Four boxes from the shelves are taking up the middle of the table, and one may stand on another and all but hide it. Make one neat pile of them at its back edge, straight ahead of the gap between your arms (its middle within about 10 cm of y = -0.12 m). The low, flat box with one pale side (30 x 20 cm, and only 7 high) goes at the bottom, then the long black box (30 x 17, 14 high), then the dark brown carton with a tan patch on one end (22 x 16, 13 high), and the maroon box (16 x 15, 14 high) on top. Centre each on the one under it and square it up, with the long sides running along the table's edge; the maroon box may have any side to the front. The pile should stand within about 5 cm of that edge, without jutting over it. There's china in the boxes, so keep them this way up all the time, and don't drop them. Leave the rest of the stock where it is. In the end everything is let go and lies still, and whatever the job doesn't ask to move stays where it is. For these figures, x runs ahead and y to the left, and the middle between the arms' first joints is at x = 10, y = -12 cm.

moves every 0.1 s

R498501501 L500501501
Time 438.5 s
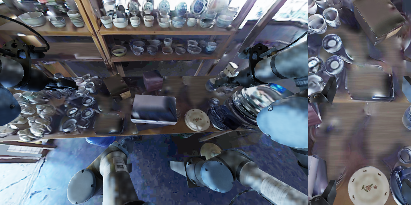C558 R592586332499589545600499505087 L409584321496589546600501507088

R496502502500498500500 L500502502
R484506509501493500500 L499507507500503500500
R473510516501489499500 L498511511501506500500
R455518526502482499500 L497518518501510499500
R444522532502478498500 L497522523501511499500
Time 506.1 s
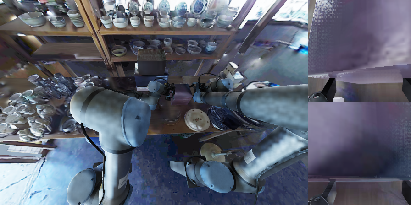C558 R588670386449579535494456590088 L550669383555573540506544411088

R496500499 L502501500
R497498499 L501500499
R498494498 L501495499
R498490499 L501491499
R498488499 L501488500
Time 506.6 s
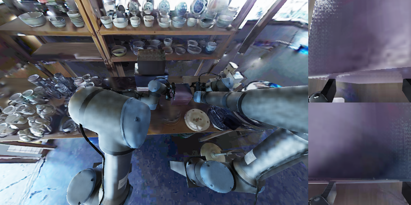C558 R588668386449579535494456590088 L550668383554574540506544410088

R498488500 L501488501
R498492500 L501491500
R498495500 L501494500
R498498500 L501497500
R498499499
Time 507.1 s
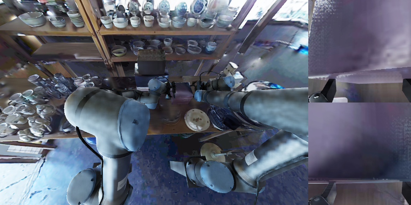C558 R588665386449579535494456590088 L550665383554574540506544410088

R498499499
R498499500
R498499500
R498499500
R498499499
R498500499
R498500499
R498500499
R498500499
R498500499
R498500499
R498500500 L501500500
R498501500 L501500501499500500500
R498503502497499500500 L501502502497500499500
R498505503494499500500 L501505504495500499500
R498507504493500500500 L500507505494500499500
R499508504493500500500 L498508505493500500500
R503506503495500500500 L494506503495500499500
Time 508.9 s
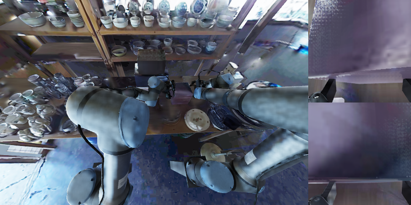C558 R588667388450581529494463593088 L550667385555576534506537407088

R507504503497499500500 L491504501497500499500
R511502499495499501500 L488503498496499500500
R511502497492499502500 L488502496493499500500
R509501494487498503500 L491501494490499500500
R507501493486498504500 L494500493488499499500
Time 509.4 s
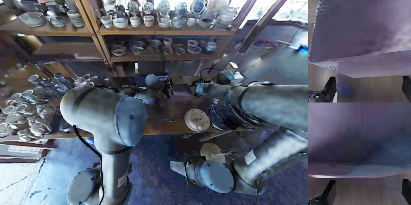C558 R592668387447583518492474596088 L546668383556579526507527404088

R505501495488498503500 L496500495491499500500
R503501496493499502500 L496500497494498500500
R501501498497500501500 L497500500
L498500501
L498501501
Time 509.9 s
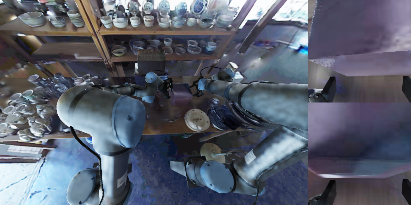C558 R592667386444582510492482598088 L546668382556580522508521403088

R501502500 L498501501
R501502500 L498501501
L498501501
hold
hold
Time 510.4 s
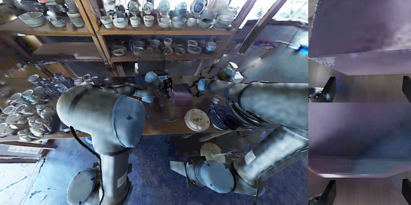C558 R593668386444582510492483598088 L545668382555580522509521403088

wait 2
R500500499 L500501500
L501500499
R497500497 L504500498
R495500496 L506500496
R492499495 L509500496
R491498495 L510501496
R490498496 L511501497
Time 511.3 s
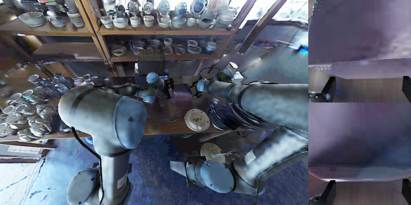C558 R590668384444583510492483598088 L548668381555580522509521403088

R491499498 L511501499
R493499499 L508500500
R495499499 L505501500
R496497499 L503499499
R497496500 L503498499
